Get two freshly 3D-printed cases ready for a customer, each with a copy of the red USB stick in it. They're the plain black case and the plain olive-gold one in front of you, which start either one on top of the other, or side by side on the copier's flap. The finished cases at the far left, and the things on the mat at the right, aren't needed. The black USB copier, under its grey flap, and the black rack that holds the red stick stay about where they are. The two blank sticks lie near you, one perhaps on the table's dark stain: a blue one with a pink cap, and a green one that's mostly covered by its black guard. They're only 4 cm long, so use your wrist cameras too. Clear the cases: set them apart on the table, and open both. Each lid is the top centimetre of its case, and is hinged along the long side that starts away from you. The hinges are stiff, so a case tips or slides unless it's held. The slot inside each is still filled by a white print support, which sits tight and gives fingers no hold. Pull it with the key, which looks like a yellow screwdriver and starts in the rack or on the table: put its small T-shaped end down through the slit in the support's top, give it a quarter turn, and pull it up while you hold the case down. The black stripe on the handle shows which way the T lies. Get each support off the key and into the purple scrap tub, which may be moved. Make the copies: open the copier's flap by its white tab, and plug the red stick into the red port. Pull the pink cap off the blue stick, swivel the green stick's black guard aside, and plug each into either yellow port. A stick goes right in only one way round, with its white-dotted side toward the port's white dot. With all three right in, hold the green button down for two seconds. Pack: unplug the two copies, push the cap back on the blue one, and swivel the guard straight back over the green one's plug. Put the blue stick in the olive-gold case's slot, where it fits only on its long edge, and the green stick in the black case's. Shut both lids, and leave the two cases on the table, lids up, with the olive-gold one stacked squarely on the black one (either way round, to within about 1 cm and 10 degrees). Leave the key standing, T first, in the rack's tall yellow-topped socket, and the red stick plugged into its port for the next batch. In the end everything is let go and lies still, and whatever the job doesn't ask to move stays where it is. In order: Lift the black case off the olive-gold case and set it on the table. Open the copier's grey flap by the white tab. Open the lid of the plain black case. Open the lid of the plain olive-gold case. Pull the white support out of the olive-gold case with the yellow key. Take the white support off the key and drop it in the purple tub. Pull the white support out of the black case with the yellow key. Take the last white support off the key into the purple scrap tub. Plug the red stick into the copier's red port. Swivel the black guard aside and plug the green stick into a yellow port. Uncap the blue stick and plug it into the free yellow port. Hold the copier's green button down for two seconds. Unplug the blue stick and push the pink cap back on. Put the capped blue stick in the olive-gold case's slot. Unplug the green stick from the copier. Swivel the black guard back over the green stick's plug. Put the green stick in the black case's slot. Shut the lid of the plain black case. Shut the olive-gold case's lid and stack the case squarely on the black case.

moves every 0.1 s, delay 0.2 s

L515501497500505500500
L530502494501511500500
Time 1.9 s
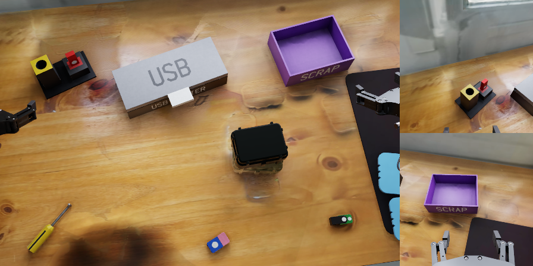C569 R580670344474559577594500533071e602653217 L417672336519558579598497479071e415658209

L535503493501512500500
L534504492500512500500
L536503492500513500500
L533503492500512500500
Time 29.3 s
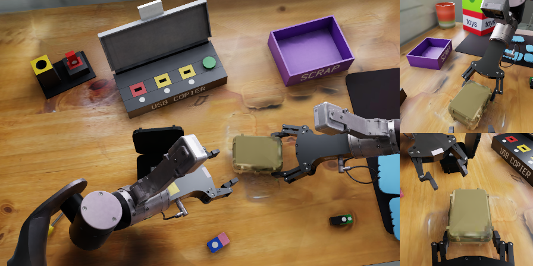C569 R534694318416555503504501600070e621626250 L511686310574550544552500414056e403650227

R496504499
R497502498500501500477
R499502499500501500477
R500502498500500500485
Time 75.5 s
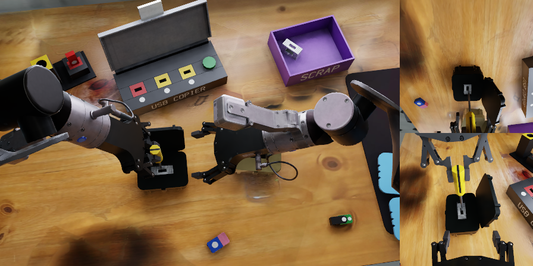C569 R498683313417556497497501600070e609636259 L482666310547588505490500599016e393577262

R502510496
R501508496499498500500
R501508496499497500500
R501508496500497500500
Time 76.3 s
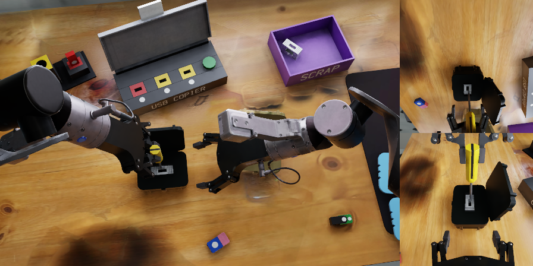C569 R499689311417555492491501600070e608637259 L482666310547588505490500599016e393577262

hold
R494505499
R488509498
R491507498
R493506498
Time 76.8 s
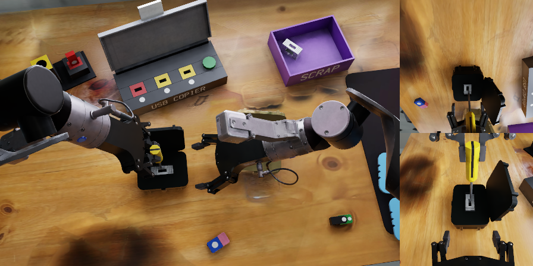C569 R497690311417555492491501600070e607638260 L482666310547588505490500599016e393577262

R492507499
R492506498
R494505498
R494504499
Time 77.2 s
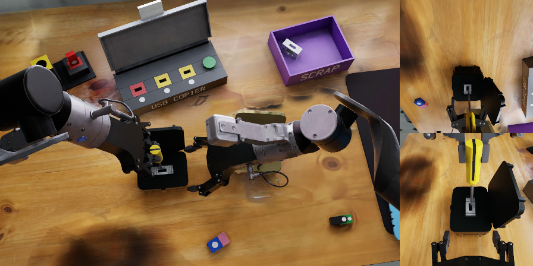C569 R494693310417555491491501600070e604640261 L482666310547588505490500599016e393577262

R493505498
R493505499
R495504499
R496504499
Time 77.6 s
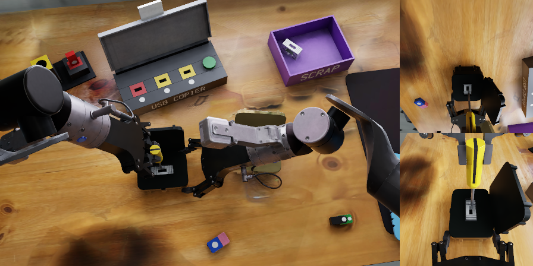C569 R491694310417555492491501600070e603641261 L482666310547588505490500599016e393577262

R498503499500499500477
R499502499500499500477
R499501500500500500485
R499501500500500500486
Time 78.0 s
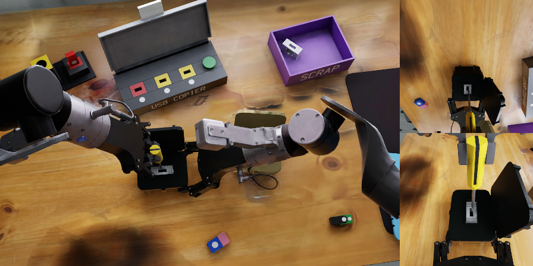C569 R490695310417555491490501599062e602641261 L482666310547588505490500599016e393577262

R500501500500500500486
R500501500500500500486
hold
L500503499
L501506499
L501507499500501500490
L500506499
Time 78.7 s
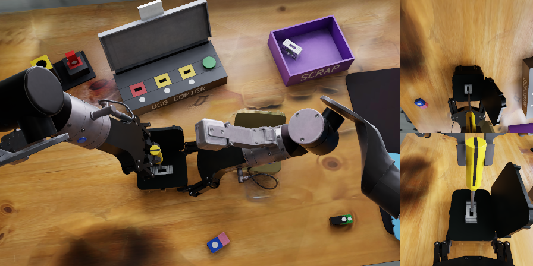C569 R490695310417554491490501599062e601641261 L482667309547588505489500599016e393577262

L500504500
L500504501
L500505501
L499507501
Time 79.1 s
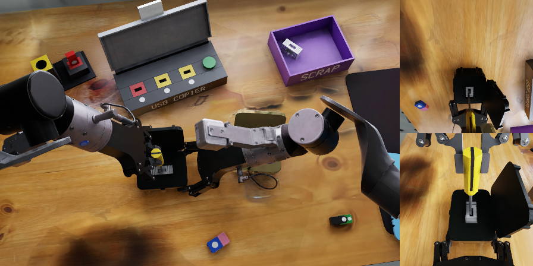C569 R490695310416554491490501599062e601641261 L482669309548588504491501600016e393578263

L499507501
L500508500
L500508501
L500505501
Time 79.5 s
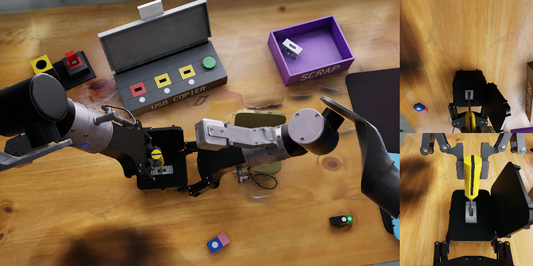C569 R490695310416554491490501599062e601641261 L482671309548588504490500600016e393579263

L500502501
hold
hold
L500501501500508500490
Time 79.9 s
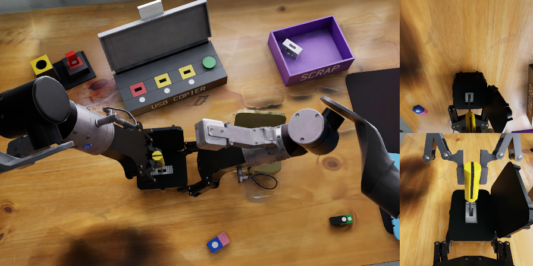C569 R490695310416554491490501599062e601641261 L482672309547588504491501600016e394579264

L499500501500515500490
L499500501500517501490
L499500501500517501490
L499500501500517500490
L499500501500517500490e510502511
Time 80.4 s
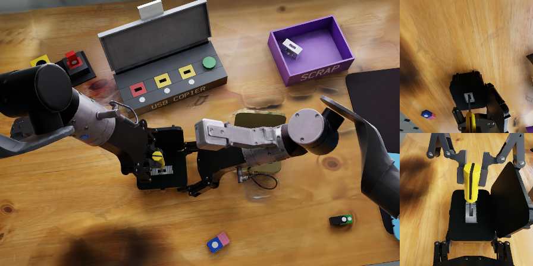C569 R490695310416554491490501599062e601641261 L482672309547588493515500599016e397578268

L500500501500517501490
L501499501500518500490
L501499501500518500490
L501500501499517500490
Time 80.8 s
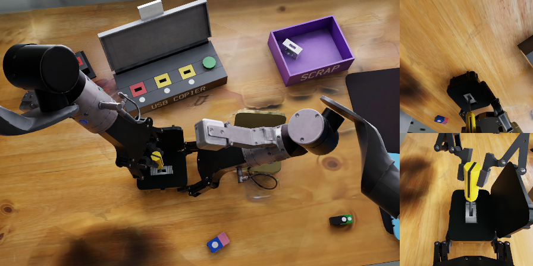C569 R490695310416554491490501599062e601641261 L481672309543588481540500591016e402578272

L501500501500517500490
L501500501500518500490
L501500501500518500490e524492514
L501500501500517500490e525490513
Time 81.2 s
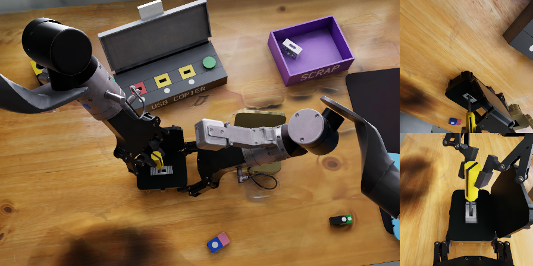C569 R490695310416554491490501599062e601641261 L481672309537588470563500578016e409578277

L499500501500518501490
L499500501500518501490
L501501501500517500490
L502500501500517500490e525494510
